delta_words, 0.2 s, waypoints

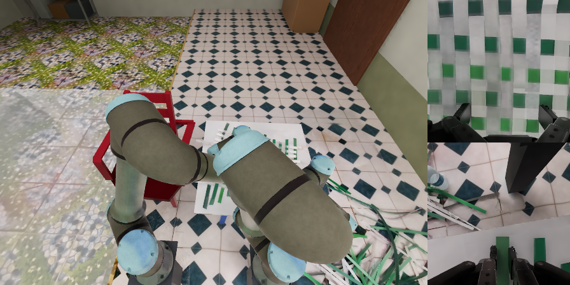R 360 890 340, -3 99 -13, -97 0 25, 16. L 108 904 538, 0 100 0, 25 0 97, 87. Camera 908, -1 77 64, 100 1 0

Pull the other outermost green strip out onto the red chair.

R right 8 near 2 tipaway 0 close 16 L right 0 tipaway 0
